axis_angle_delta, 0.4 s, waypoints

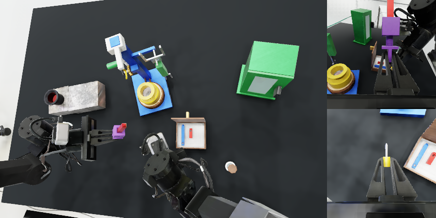R 292 -36 95, 50 47 -73, 48 -85 -22, 11. L 323 51 204, 15 -99 -3, -98 -15 9, 5. Camera 302 -190 703, 17 24 -96, 5 -97 -23

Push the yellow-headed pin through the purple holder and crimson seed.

right position: 0.6 -0.8 6.6; rotation: 0.78 0.30 -0.54 17.0; gripper: 0.0
left position: 2.0 -3.1 -5.7; rotation: 0.85 -0.20 0.49 13.1; gripper: 0.0
